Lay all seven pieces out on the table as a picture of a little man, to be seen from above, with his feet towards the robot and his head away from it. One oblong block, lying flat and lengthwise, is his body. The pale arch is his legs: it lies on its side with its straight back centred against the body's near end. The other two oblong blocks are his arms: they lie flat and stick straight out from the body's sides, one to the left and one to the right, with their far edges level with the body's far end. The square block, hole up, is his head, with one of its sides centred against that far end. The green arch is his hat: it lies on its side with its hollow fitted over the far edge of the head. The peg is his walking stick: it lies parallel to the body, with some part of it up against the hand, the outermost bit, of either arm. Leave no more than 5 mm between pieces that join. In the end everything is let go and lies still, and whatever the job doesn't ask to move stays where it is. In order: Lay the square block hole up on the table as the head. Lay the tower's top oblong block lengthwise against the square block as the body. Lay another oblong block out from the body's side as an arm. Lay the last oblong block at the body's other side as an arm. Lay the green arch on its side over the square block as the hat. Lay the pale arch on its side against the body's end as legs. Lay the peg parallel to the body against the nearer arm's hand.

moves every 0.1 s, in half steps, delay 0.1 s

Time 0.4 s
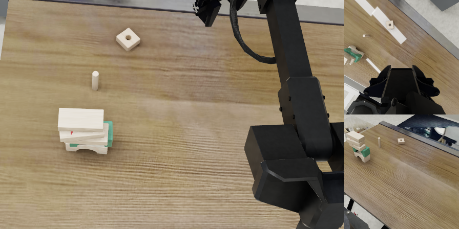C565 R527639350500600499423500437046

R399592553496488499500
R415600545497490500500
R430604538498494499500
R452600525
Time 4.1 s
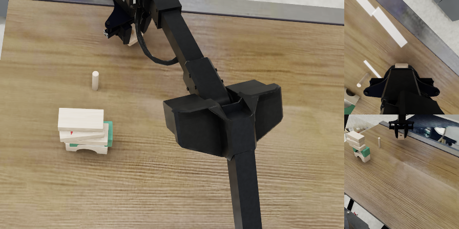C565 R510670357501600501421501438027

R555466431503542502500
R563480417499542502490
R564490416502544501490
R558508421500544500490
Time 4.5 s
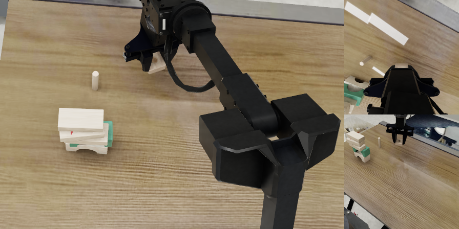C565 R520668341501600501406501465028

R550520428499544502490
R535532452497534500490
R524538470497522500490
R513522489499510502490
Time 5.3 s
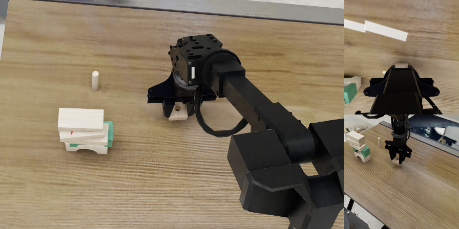C565 R527675329501600499401501488028

R503498502
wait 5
R502510501
R501522498498502503490
R500522500
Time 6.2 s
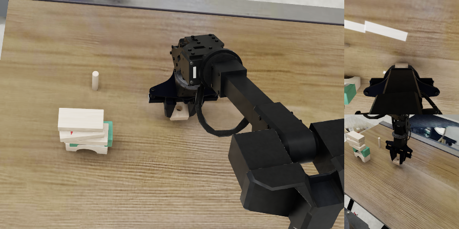C565 R528676330501600499401500490028

R502518501500498500490
R500510500
R500504500
hold
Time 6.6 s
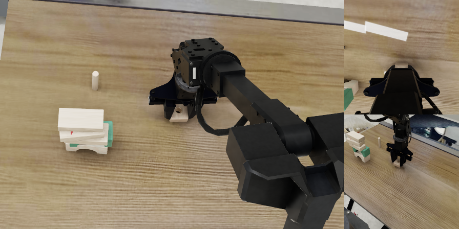C565 R528678330500600499400500491028

R498504499
R498504499
hold
R496502499498496499490
R492500497
R494500498
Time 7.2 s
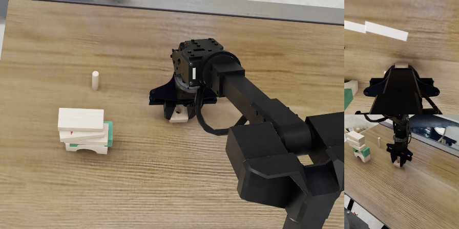C565 R528678330500600499400500491028

hold
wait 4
R500498500498498499518
R498500499497498500518
R498500499499500502512
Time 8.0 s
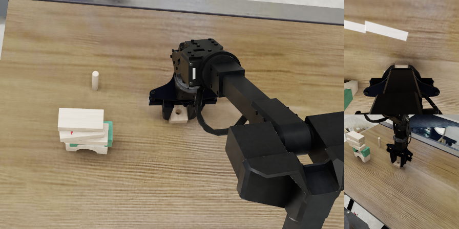C565 R528678330500600498401500490043

hold
hold
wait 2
R498470506507500500500
R495440511512498501500
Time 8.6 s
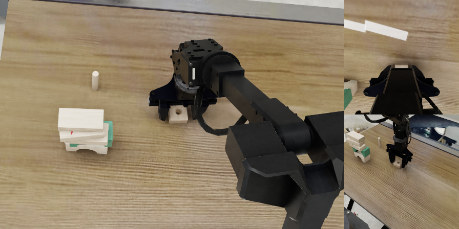C565 R528678329500600498401500490044

R482420504509484501500
R472408494507470500500
R445408484507440500500
R424412475506416499500
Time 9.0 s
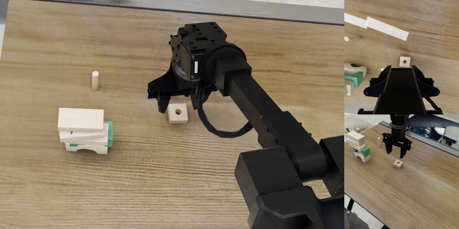C565 R524663327500600499405500467044

R409428466503406500500
R402440461504404501500
R403462459502408501500
R407480462498410499500
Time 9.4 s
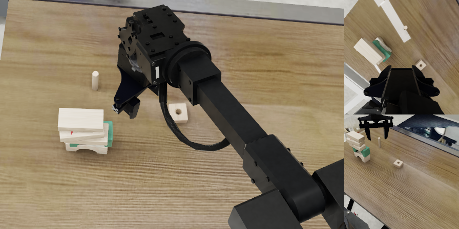C565 R507652320501600499448499415044

R425494467498420499500
R440500474500430500500
R460514483503450500500
R473522493504468501500
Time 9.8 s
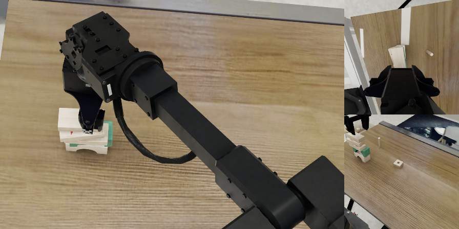C565 R496651315501600499495499400044

R485516497502484501500
R494506501
R496502502
hold
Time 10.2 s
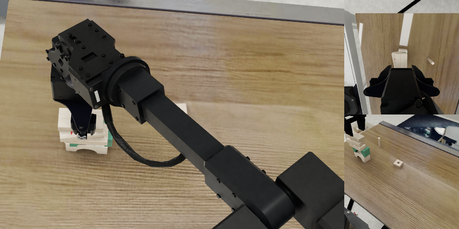C565 R494653315501600500501500400044

hold
R497514500
R496528499
R496528495
R498522496498502499500
R500512497
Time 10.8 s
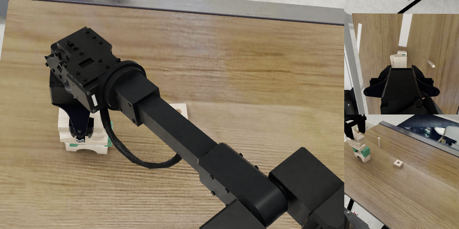C565 R493657316500600501502501400044

R500504497
R498502499
R498504499
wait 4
R500500497500500500476
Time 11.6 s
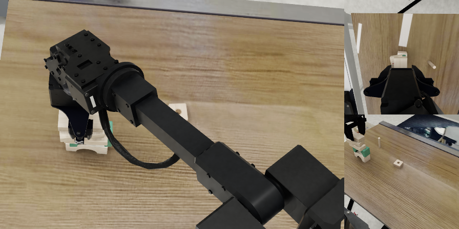C565 R493657316500600501502501400039

R500500500500500503476
R500500500502500501487
R500498500500500500493
R500498500500500500493
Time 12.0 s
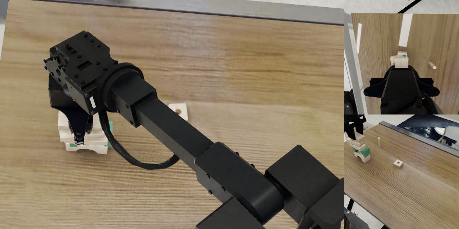C565 R493657316500600501502501400027

R500500500500500500493
R510476507502506501490
R519452511503514502490
R536460509502538501504
R552472503500556503500
R571488508500574503490
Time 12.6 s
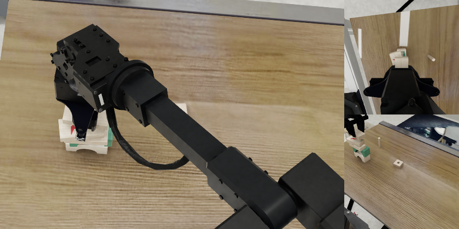C565 R497653316499600502480502402027

R585502510500588503490
R595516510499590502504
R601528507499592502500
R596548504496590499490
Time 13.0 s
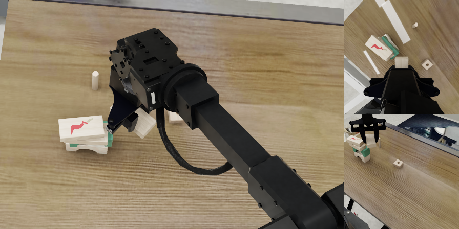C565 R514657316501600500425501434027

R588560502494588498490
R569566501494576498504
R552566501496562499500
R532556501497538500490
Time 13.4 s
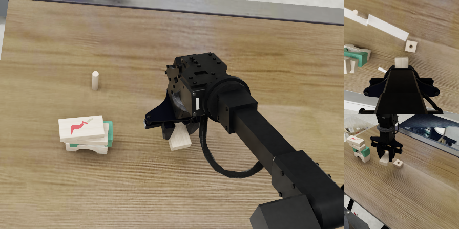C565 R528670317500600500401501485027

R518542503500518500490
R509522501500508500504
R504508498
R504502501499502502490
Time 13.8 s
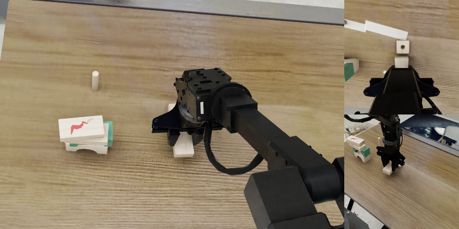C565 R529674318500600501401500489027

R504502501
R503502500498504499504
hold
R502500501500500500490
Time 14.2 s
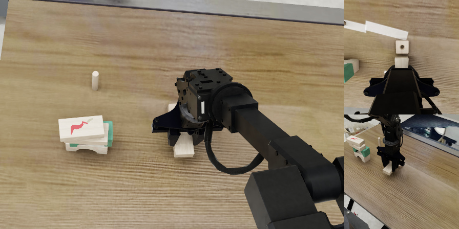C565 R529674318500600500400500491027

hold
R502498501500500500504
hold
R500500500500500500490
